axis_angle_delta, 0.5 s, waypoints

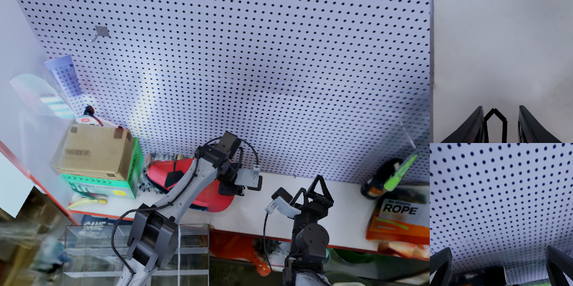R 372 -312 209, 95 -32 6, -11 -16 98, 92. L 442 -145 67, 1 -54 -84, -97 21 -14, 33. Camera 17 -12 886, 60 -5 -80, -3 -100 4

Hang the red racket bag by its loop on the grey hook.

right position: 0.0 0.0 0.0; gripper: 9.2
left position: 0.6 0.1 -0.1; rotation: 0.33 -0.40 0.85 1.7; gripper: 2.4
